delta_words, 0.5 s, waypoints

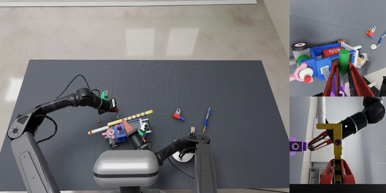R -85 900 309, -55 -4 83, -1 -100 -6, 12. L -138 978 401, 50 86 9, 84 -51 18, 12. Camera 1208, 2 89 45, 100 -2 0

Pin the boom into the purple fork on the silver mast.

R right 1 down 20 away 5 tipnear 1 cw 3 close 12 L right 0 tipaway 0 close 12
